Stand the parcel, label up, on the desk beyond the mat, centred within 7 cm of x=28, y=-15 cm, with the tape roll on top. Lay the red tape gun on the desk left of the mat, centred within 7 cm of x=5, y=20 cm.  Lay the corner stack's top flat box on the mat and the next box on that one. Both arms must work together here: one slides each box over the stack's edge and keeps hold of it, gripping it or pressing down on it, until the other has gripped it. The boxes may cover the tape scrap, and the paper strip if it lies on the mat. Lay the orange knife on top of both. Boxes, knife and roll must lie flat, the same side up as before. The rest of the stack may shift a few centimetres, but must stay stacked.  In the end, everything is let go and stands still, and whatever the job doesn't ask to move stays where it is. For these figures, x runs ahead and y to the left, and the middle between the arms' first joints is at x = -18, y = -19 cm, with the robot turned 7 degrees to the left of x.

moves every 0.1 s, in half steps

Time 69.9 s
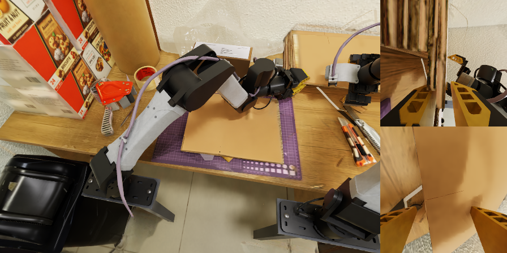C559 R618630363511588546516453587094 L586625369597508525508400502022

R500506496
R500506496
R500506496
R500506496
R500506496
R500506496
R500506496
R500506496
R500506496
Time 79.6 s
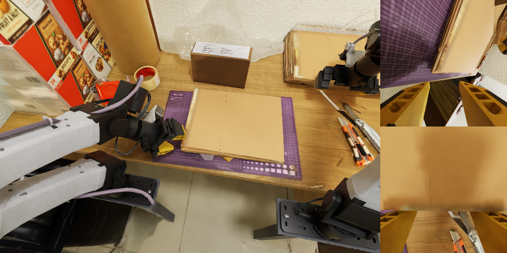C559 R611633360509595529597497477094 L481628319562577513573437527051

R515514555 L491388535520510502494
R515514555 L478396566527508514500
R512514541 L453434600537512531500
R508514527 L432470624542514545500
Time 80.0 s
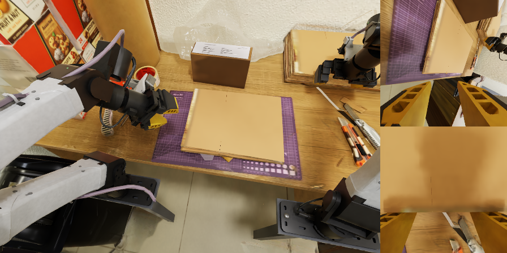C559 R612633367509595529598498478094 L478606331559577523577437515046

R505514516 L418496638545514554500
R505516514 L414502638545516560500
R500492496 L418508642545516560500
R494464476 L422516643541514559500
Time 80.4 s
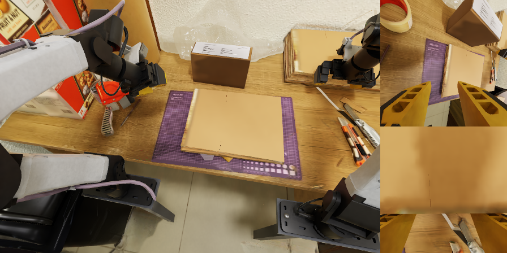C559 R612634367508596527598498478094 L468604356540583539590457497046

R492434449500496500495 L431538634531512558494
R494406426502494498495 L439550628525508556494
R502406385496482496483 L446560621519506553494
R512424356490472499485 L448564619516502549500
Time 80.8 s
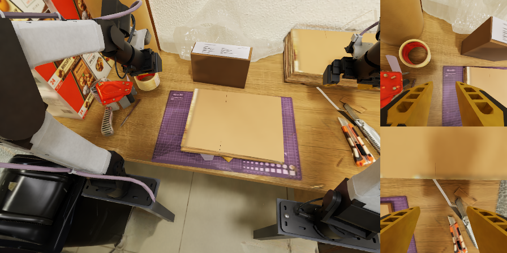C559 R610624357507597524598498480082 L462609376525583550597479487039

R514452336482466500479 L454558598512500543500
R508466335480460502486 L459552578509498537500
R500506357484460501490 L468532543504498526500
R497542378490462501500 L477518518501496516500
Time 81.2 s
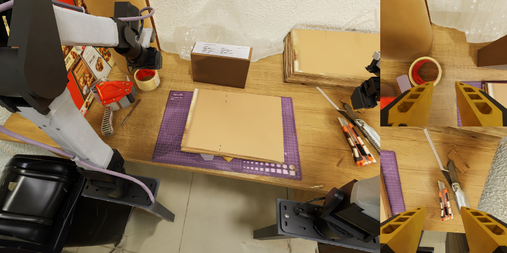C559 R613619328503599511600497495059 L458616391512582555598497483037

R490566405490468503500 L482510504499496510500
R490566427492474503500 L486510499499496508500
R494536458498482500500 L488512499499496506500
R496514476502488500500 L488514497498494504500
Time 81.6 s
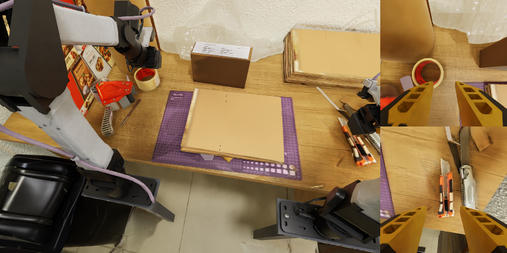C559 R612629318500600506600500506058 L457616392510582556599499483037

R499502486504492498500 L490514495498496504500
R499500488 L492512495
R499498488 L495512492
R501496490 L497512492
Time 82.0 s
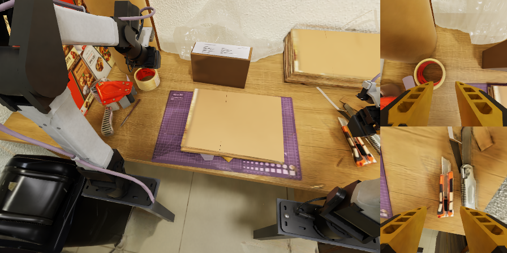C559 R612629317500600506600499508058 L457616392508582557599501484037

R499496492 L499512492
R498498496 L499512492
L499508494
L500504496
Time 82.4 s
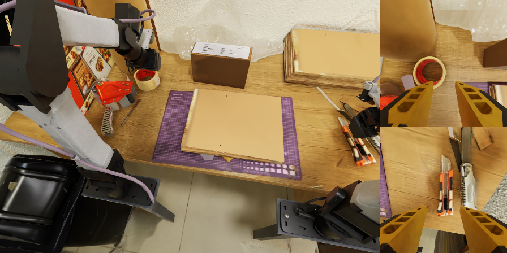C559 R612629316501600507600498509058 L456618391508583556599501484037

hold
hold
hold
hold
R500522496 L503520512
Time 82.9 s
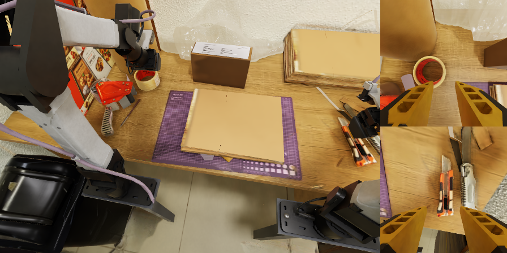C559 R612629316501600508600498509058 L456618392508582556599501484037

R501544490500504502500 L502540524
R499560484 L502566528
R497568484494502505500 L502576526
R495566488493500507500 L502568518
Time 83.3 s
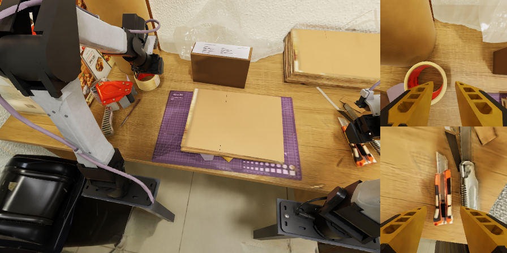C559 R613636316503599510600496507058 L457628397508582556599501485037

R493560491493500507500 L501560510
R495552494492500505500 L501550506
R495548494492500505500 L500548504
R493538493493500507500 L500534500
